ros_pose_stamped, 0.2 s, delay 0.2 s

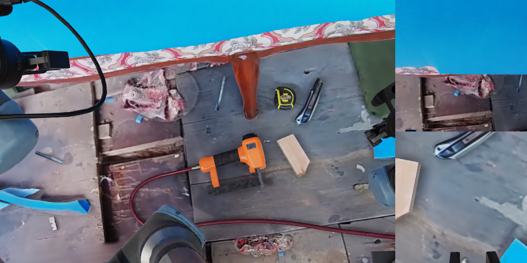R 373 -284 203, 24 27 -93, 55 -83 -10, 23. L 381 365 654, 49 0 -87, 1 -100 0, 87. Camera -1 -11 1228, 37 16 -92, -2 -98 -18
right_pose: {position: {x: 0.3725, y: -0.2836, z: 0.2033}, orientation: {x: -0.944, y: -0.274, z: -0.155, w: 0.100}}
right_gripper: {position: 0.0231}
left_pose: {position: {x: 0.3805, y: 0.3645, z: 0.6539}, orientation: {x: 0.967, y: 0.005, z: 0.253, w: 0.001}}
left_gripper: {position: 0.0871}

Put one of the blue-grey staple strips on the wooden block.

right_pose: {position: {x: 0.3679, y: -0.3147, z: 0.2290}, orientation: {x: -0.941, y: -0.285, z: -0.146, w: 0.107}}
right_gripper: {position: 0.0226}
